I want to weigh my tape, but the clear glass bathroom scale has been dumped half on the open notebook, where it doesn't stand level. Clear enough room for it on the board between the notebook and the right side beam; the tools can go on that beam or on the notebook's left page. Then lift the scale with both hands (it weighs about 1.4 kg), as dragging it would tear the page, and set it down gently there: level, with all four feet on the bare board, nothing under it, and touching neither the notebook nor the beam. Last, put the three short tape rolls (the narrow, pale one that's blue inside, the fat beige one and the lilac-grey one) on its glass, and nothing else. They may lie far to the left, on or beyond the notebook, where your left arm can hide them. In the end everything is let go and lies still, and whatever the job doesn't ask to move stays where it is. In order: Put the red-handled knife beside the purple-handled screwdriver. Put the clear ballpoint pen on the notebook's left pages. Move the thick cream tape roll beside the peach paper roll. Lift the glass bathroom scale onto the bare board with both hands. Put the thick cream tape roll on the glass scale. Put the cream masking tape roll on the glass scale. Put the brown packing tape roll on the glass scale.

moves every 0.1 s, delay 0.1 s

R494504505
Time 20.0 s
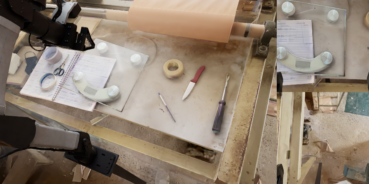C556 R595599296519587546592501461098 L425601366517589543593500463098

R488509510500501500500
R476518521501502500493
R468521530503504499493
R462522537505507498491
R463522542507510498494
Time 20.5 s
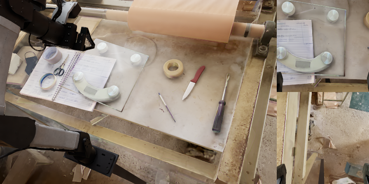C556 R585607302515589542594501465091 L425601366517589543593500463098

R462524546508513498491
R461527550508514498494
R459531554507515498491
R458534555507515498493
R458533555507515499490
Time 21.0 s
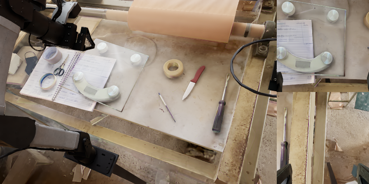C556 R564621319519589542592499461076 L425601366517589543593500463098

R457532554508514499493
R455530554508513499490
R453526556509513499494
R451523558510512499491
R452524556509512500494
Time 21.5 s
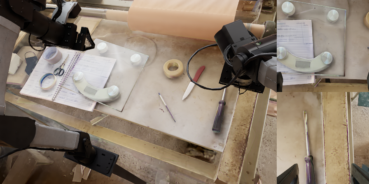C556 R543639337524589540588497453061 L425601366517589543593500463098

R453526552508511499491
R455527549507510499494
R460524542506509499492
R466521535505509498495
R477516524503508498500
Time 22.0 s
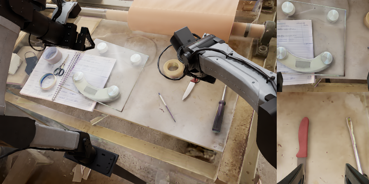C556 R522652358527586543584501446048 L425601366517589543593500463098

R484512517502506497500
R491509509500505496500
R495507507500504496500
R498505502499503496500
R501505499499503496500
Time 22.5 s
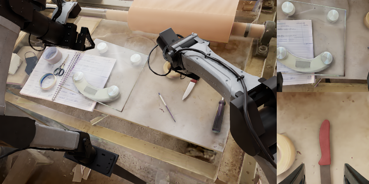C556 R515656365528585544582503442046 L425601366517589543593500463098

R503503498499502496500
R502503498500502496500
R502503499500501497500
R502503499500501497500
R501503499500501497500
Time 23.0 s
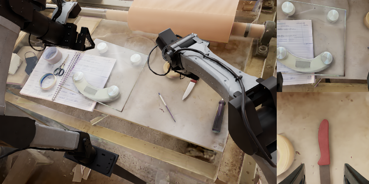C556 R515656365530585543581502441046 L425601366517589543593500463098

R501503499
hold
hold
R500498501
R500498501
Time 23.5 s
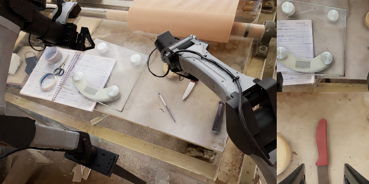C556 R515658364532585542580499441046 L425601366517589543593500463098

R500498501
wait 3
R502509504
R504519507
R506531511
R508542513
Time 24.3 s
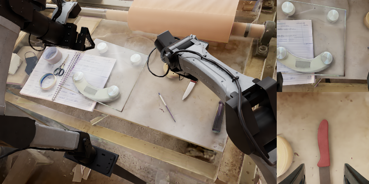C556 R515659366532584543580500440046 L425601366517589543593500463098

R510543512
R510539512
R507528510
R504521509
R503514506
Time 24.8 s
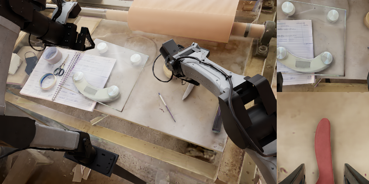C556 R517671369533584542580499439046 L425601366517589543593500463098

R502511503
R503510501
R503510500498498500500
R504510499498498500500
R504510499498498500500
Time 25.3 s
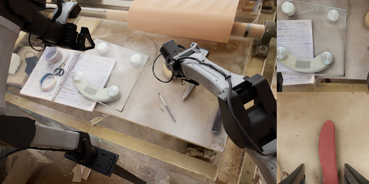C556 R517672370532584544580501440046 L425601366517589543593500463098

R503509499
R501504501
R498502501500499501460
R498502500499499501460
R498502499499499501476
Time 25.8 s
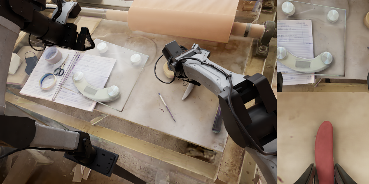C556 R518674370532584544581500441020 L425601366517589543593500463098

R499501499499500501482
R499501499499500501482
R499501498499500501482
R499501499
R499501499
R499501499
R499501499
R499501499
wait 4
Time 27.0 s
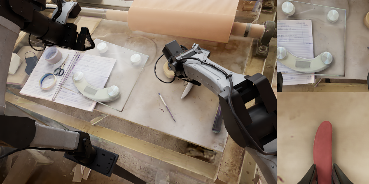C556 R518674370531585543581500441020 L425601366517589543593500463098

R499501499
R499501499
R500491499 L504504498500499500500
R500480499 L508507496499497500500
R509463495501497500490 L516516492498493500492
R520447494503495500490 L524521488499490499492
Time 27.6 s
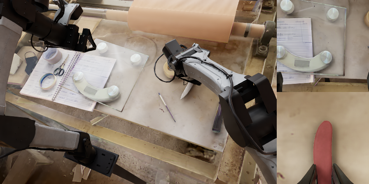C556 R518674369530586541581499442020 L426604365516590541593500464096

R540433488505494500490 L528525485499486499489
R558420487508494500490 L528526486500482499493
R569415488511494501490 L529526488500479499489
R569417491513493501490 L529528489500478499492
R567426490513491501490 L531530489500476499488
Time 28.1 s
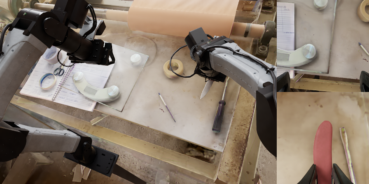C556 R537659360527588538584498446020 L441616357512592536596498473079

R565435487512489500490 L532532489500475499492
R555459488511487499490 L535536488499474499487
R544478492511487499490 L536539488499474499491
R522498501511488499490 L537540486499473499487
R507508508511489499490 L538540485499473500491
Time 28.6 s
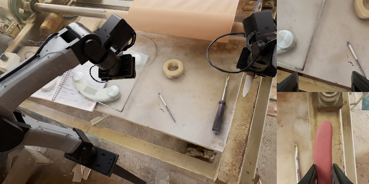C556 R562650351521588542588503452020 L457630348505594533600498493059

R498504514512491498490 L538540485499474500487
R499499517513494498490 L538540484498474500491
R501496517513497498490 L535537485499475500488
R501499512510498498490 L534534485499476500493
R501498509508499498490 L532525489501479499491
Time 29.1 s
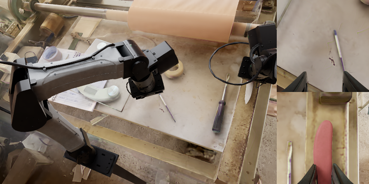C556 R562657353516586549591506459020 L475650339494596527598500520038

R501496506506499498490 L528521490501482498495
R502496504504499498490 L520514493501486499495
R502496503504499498490 L513510494500489500500
R502496503504499498490 L507505497500492501500
R502496503504499498490 L502502498500495501500
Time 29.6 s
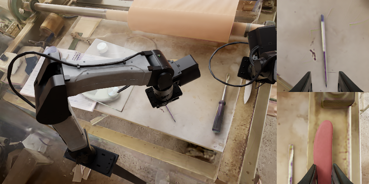C556 R562657354516585550591506460019 L484656336493596526594498534031

R502496502503499498518 L499501498500497502500
R502496501502500499518 L498500498500498503500
R501496501502500499515 L497500498500499503500
R501495501 L497500498500499503500
R501495501 L496501497500500503500
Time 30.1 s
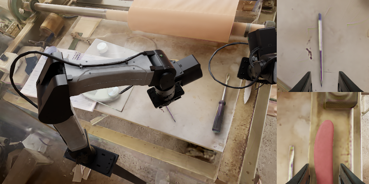C556 R562657354516584552592506461036 L485656336493596526593496538031

R502495500 L495501498500500503500
R502495500 L495500499
R501495500 L496500500
R501495501 L498500501
R501495500
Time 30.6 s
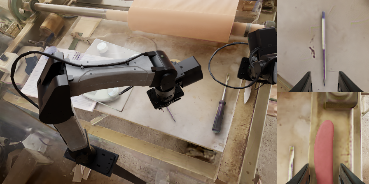C556 R562657354516584552592506461036 L484657335491596525593499538031

R502495501
R501496500
R501496500
R501496500
R501498500
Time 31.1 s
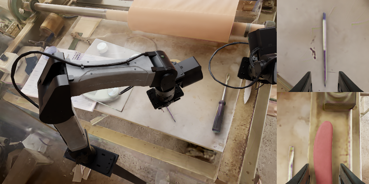C556 R562657354517583553592506461036 L484657336491596526593499538031

R500499500
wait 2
L500510501
L500520503
L500534505
L497544505
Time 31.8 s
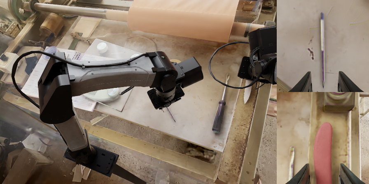C556 R562656354517583553592506461036 L485659336491596526593498538031

L498543506
L500536507
L502527508
L501522508
L499515506
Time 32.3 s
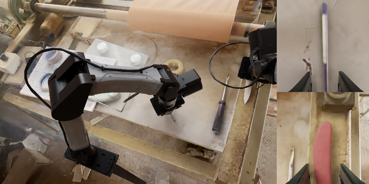C556 R562656354517583553592506461036 L484672337490596525593500537031

L498510504
L496507503
L495506502
L494506502
L493506502
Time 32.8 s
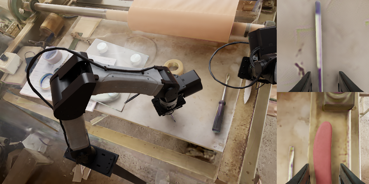C556 R562656354517583553592506461036 L485674337492596526593498537031

L494505501
L497503501
L497503501499500501469
L497503501499500501469
L502502502500499499489
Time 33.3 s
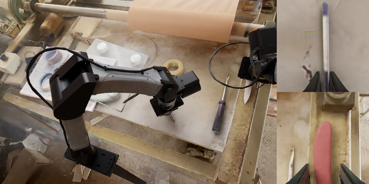C556 R562656354517583553592506461036 L484674338490596526593500536006

L502500501500499499495
L502500500500499499495
L502501500500500500495
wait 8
R500494500 L501490500
R500487500 L501479500
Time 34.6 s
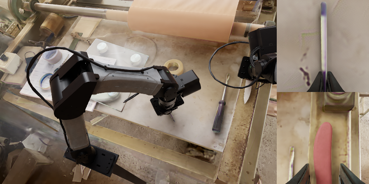C556 R562656354517583553592506461036 L484675338490596526593500537006

R500473500500498500500 L494459502500502499495
R500463499500496500500 L487440504501503499495
R489451500501486499517 L462439512501504499495
R477445502502476498517 L442442519502505499495
R454469507501472498518 L423458524502506500495
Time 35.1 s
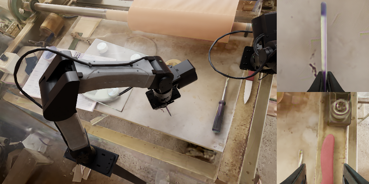C556 R561643357515582556594506466048 L480663341492596527593498535006

R436495512500472498510 L415473523501507503495
R421523514497472498514 L418481522501509503495
R416538518496472498509 L425482522501511502495
R421545523498474498514 L433483521502513501495
R425542526500476498510 L440483520502513499495
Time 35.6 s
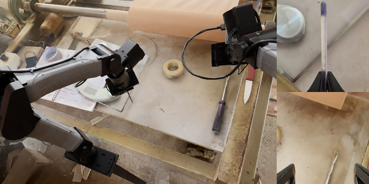C556 R536640362498580560600504499073 L445654353488595527593501536006

R424535528503476499514 L445484519502514499495
R423530530504476499509 L448485519503514498495
R429528526504478500511 L450485520503514498495
R436528522503479500507 L451485520504514498495
R452526514501484499507 L451483522505515498495
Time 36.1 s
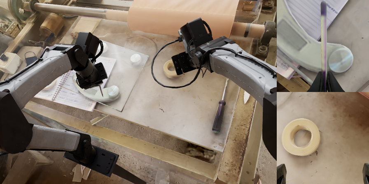C556 R509651372484579559596500526094 L418651361487596526594504533006

R464523511500487499500 L450480526506515498495
R478519505500491500500 L446476532507515498495
R487517501498494500500 L443475537508516499495
R492517498498496500500 L439476538508516499495
R493517499498496500500 L437475538508516499495
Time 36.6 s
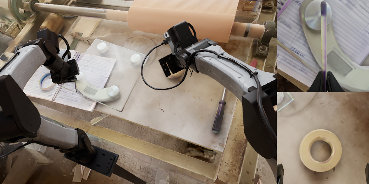C556 R499653376478578559593499536098 L387648370489596525596504527006

R493518498497496500500 L436475539509515500495
R493518498497496500500 L436474537508515500495
R494516499498497500500 L439475534507515500495
R495511499 L440475532507514500495
R496503500 L446477528506513499495
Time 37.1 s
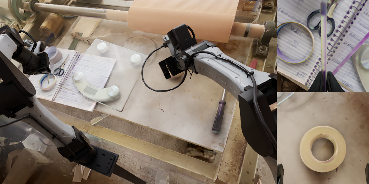C556 R498657376477579557592499539098 L359644383491595529598503519006

R497499500 L452477524505511499495
L458481522505510499495
L461483520504510498495
L462498519504510498495
R502501499 L462511519504510498495
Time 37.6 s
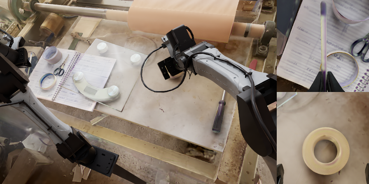C556 R497657376476578557592499540098 L334641393492594532599505512006

R501501499 L479528512504509497495
L493535508504508498495
L503530507506508499495
L502522512508507501495
L498510516510505503495
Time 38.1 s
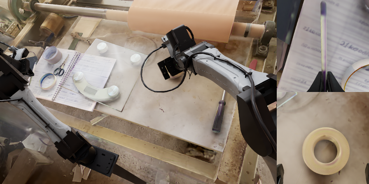C556 R497657376476578557592499540098 L327659393498596528600500505006

L497506517511504503495
R502501499 L498504515510503502495
L499502513509503501495
L499496512508503501495
L501495509506502500495
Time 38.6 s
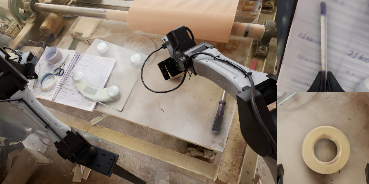C556 R497658375476579557592499540098 L326666396497595532600503503006

L502495506505502500495
L503495506504502499495
L503495505504502499495
L503494505504501499495
L503494505504501499518
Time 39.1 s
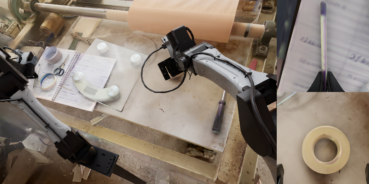C556 R497658375476579557592499540098 L325666396496594534600503502006

L503495503503501499518
L503495503502501499514
L504495501
L504495501
L503495500
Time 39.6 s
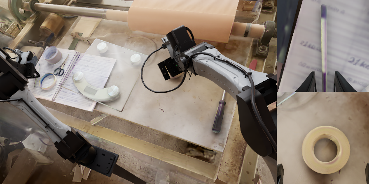C556 R497658375476579557592499540098 L326666397497593536600502501023

L501495500
L500496499
L499496499
L499496499
L499495500
L499496500
L499496500
L498496500
L498496501
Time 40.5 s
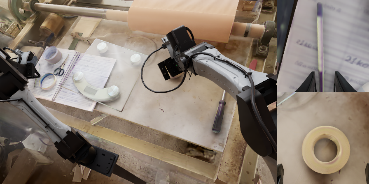C556 R497658375476579557592499540098 L326666397499593536600501501023

L497496501
L497496502
L497496502
L497496502
L497497502
L498497502
L498498502
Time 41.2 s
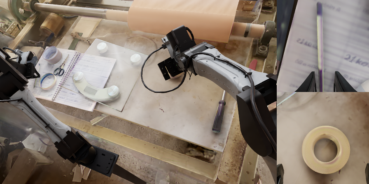C556 R497658375476579557592499540098 L326665397498594535600501501023

L498498502
R499506505 L498491502
R498514509 L499484501
R496524515 L500475500501501499500
R493533520 L503471498501501496500
R492539520 L505467497502503491500
R493539517 L509468495502504486500
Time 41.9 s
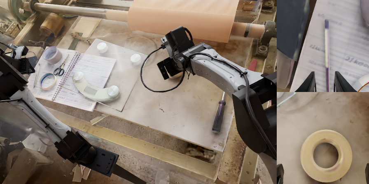C556 R496662378476579557592499540098 L324655399496592539600504501023

R495530515 L514476494502505481500
R494520515 L521494493499506476500
R495512513 L542511496497509470506
R496509511 L559514500497511465506
R497510508 L578510505498511464506
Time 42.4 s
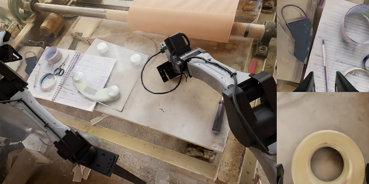C556 R495669381476579556592499540098 L326635401507587549600495494027

R498511507 L587502513501511465500
R498512506 L598500519502512464500
R498512506 L598487524507511465500
R499512505 L594480525510509466506
R500507503 L589480525511508465506
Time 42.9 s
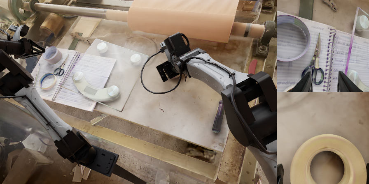C556 R494671382476579557592499540098 L357635406546577545589460479032

R500501502500500500460 L579503524507509469505
R500497502501500501460 L570526523502512473500
R499497502501500501460 L547549515496511482500
R500497501501500501460 L526563509491510489500
R500497501501500501460 L511571502488507493500
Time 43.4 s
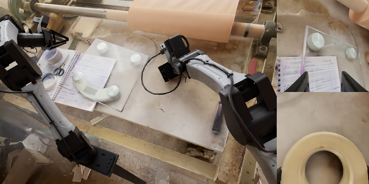C556 R494673383476579556592499540083 L384636414569559541572442463038

R500497501 L505568498488506495500
R500498501 L504554495490505498500
R500498501 L503544495492505499500
L503538495493504498500
L504538495492504498500
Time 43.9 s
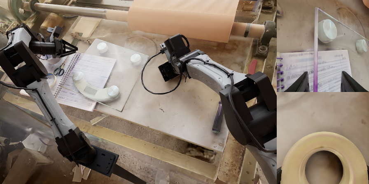C556 R494672383476579557592500540083 L385652415572562533570439463038

L506537494491503497500
L507534493491503496500
L509529493492502496500
L509525493492502495500
R500498500 L509524493492501495500
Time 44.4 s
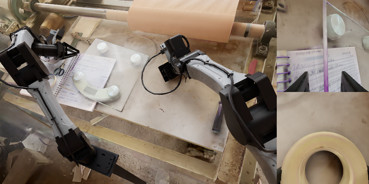C556 R494673383476579557592500540083 L384656416571564531570440462038

R500498500 L508524493492501495500
R500498500 L508524493492501495500
R500498500 L508523493492501495500
R500498500 L507521493493501495500
R500498500 L506513494495501496500
R500498500 L504504496497500498500
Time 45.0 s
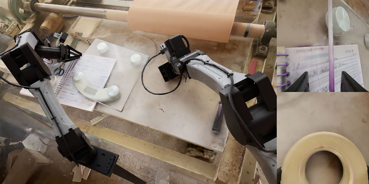C556 R494673383476579557592500540083 L385662415573563527568436464038

R500498500 L502499498
R500498500 L501498499
R500498500 L501498499
R500498500 L501498500
R500498500 L500498500
